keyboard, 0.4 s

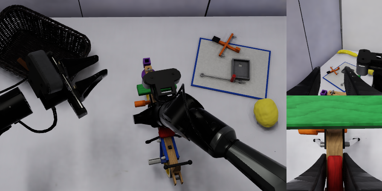R 40 783 302, -13 91 39, 98 6 21, 18. L -93 613 331, 84 5 54, 54 11 -84, 29. Camera 931, 0 92 40, 100 0 0

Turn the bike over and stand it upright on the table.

R> a3 f5 w8 i3 l1 x18 L> x1
